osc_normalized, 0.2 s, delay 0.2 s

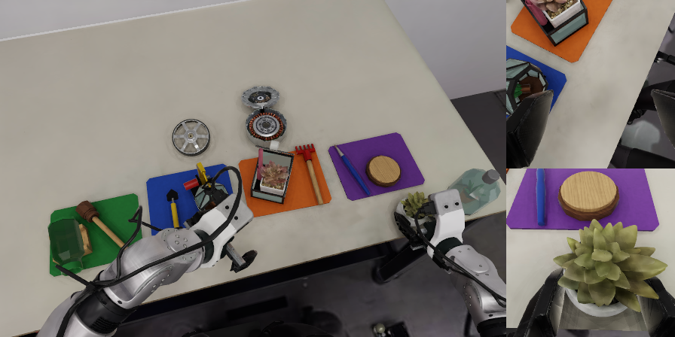R 277 -316 16, 87 4 -50, 5 -100 0, 59. L 273 46 105, 32 -54 -78, -88 -47 -4, 82. Camera 68 60 712, 47 -10 -88, -20 -98 0

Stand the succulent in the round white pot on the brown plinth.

[-0.001, 0.003, 0.071, 0.000, 0.008, 0.001, 0.57, 0.000, 0.000, 0.000, 0.000, 0.000, 0.000, -1.00]
